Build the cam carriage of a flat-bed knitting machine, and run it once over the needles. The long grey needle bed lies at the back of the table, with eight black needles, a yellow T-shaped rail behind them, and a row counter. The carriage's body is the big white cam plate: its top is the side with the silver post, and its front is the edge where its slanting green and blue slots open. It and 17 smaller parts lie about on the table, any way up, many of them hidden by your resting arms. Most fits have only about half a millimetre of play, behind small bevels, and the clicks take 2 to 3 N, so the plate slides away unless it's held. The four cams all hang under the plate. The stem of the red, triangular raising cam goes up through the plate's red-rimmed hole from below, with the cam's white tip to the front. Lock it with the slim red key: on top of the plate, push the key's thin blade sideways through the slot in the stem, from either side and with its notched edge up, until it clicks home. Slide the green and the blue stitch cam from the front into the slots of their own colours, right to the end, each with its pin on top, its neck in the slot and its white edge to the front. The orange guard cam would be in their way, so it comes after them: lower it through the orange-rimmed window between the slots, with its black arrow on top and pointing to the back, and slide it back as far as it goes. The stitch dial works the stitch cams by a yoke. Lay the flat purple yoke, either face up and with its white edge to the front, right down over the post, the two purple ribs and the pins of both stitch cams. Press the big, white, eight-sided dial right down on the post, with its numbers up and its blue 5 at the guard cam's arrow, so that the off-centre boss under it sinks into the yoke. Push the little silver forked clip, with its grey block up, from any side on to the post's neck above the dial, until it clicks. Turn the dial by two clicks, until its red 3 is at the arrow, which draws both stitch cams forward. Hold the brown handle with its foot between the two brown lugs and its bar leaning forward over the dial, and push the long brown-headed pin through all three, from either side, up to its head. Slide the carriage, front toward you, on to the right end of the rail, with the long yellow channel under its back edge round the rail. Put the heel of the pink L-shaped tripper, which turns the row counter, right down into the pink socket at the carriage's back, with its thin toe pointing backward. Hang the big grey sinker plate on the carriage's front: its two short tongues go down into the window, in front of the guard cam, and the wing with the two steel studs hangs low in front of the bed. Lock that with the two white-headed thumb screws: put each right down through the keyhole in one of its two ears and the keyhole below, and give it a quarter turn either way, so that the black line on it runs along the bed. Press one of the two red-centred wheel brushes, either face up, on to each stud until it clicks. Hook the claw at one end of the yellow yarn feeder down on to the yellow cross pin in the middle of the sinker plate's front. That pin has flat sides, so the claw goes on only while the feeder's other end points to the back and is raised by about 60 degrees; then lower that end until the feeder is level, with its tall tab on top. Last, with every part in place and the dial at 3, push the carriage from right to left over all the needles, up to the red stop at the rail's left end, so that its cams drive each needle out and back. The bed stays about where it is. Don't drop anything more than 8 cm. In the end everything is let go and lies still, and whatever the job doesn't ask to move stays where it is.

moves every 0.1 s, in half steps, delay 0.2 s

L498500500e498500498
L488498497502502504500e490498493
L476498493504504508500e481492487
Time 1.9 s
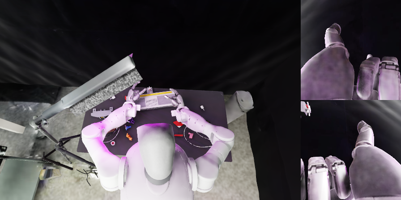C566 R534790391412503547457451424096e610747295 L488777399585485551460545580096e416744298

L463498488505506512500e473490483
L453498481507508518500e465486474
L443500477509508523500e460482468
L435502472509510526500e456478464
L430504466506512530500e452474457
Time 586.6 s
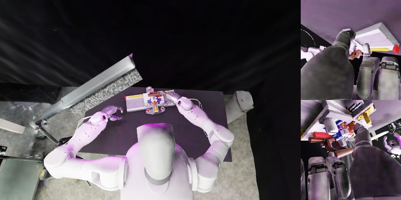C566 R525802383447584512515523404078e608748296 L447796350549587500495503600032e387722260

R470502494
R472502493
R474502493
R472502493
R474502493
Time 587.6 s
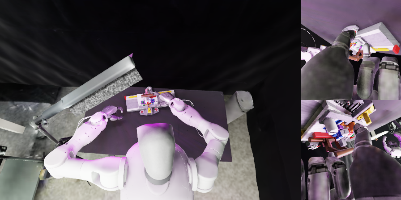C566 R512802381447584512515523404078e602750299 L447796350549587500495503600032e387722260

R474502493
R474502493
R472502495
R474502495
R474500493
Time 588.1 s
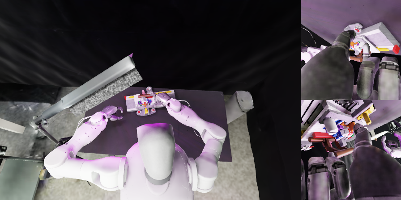C566 R506802380447584512515523404078e599751300 L447796350549587500495503600032e387722260

R474500493
R474502493
R484502495
R486502495
R484502497
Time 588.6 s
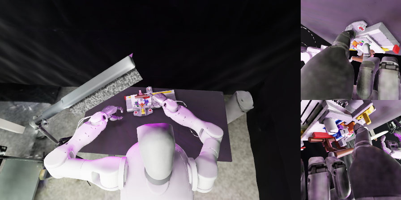C566 R500802378447584512515523404078e595752302 L447796350549587500495503600032e387722260

R482502495
R484502495
R486502495
R486502495
R488502497
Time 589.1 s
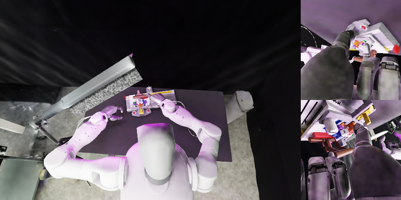C566 R496802378447584512515523404078e593753303 L447796350549587500495503600032e387722260

R488500497
R490500495
R492502496
R492502498
R490502497
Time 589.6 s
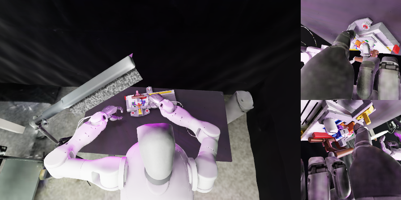C566 R494802377447584511515523404078e591753303 L447796350549587500495503600032e387722260

R490500495
R494500498
R494502498
R492502498
R492500496
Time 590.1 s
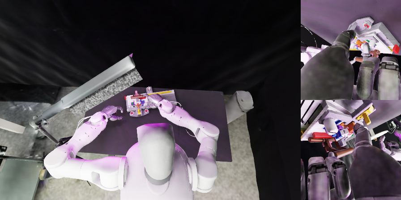C566 R492802377447584511515523404078e590753304 L447796350549587500495503600032e387722260

R494500496
R492502498
R492502498
R492500498
R494500498
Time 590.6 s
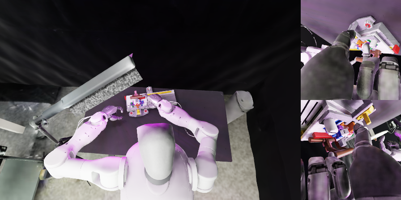C566 R490802377447584511515523404078e589754304 L447796350549587500495503600032e387722260

R496502498
hold
hold
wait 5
R510482501e512494499
R528448504e532480498
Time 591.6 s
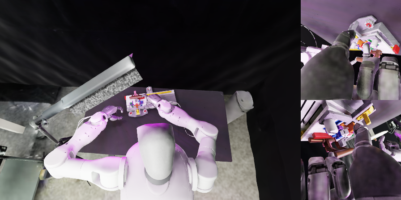C566 R490802377447584511516523404078e589753304 L447796350549587500495503600032e387722260

R536440510e536474498
R522470507e520486499
R506494502
hold
hold
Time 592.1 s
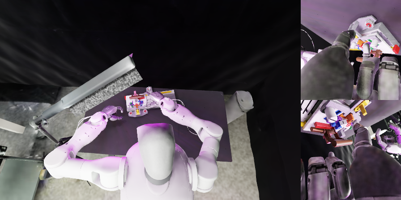C566 R494793377447584511516523404078e594750304 L447796350549587500495503600032e387722260

hold
hold
hold
hold
hold
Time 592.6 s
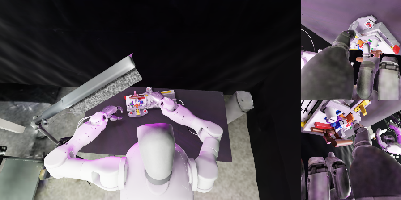C566 R494793377447584511516523404078e594750304 L447796350549587500495503600032e387722260

hold
hold
hold
hold
hold
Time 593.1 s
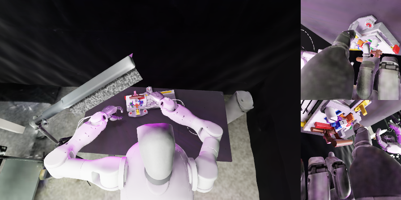C566 R494793377447584511516523404078e594750304 L447796350549587500495503600032e387722260

hold
hold
hold
hold
hold
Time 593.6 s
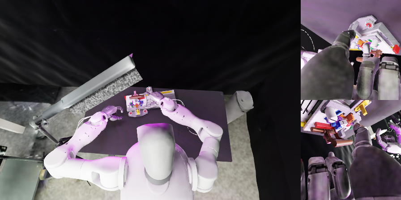C566 R494793377447584511516523404078e594750304 L447796350549587500495503600032e387722260

done
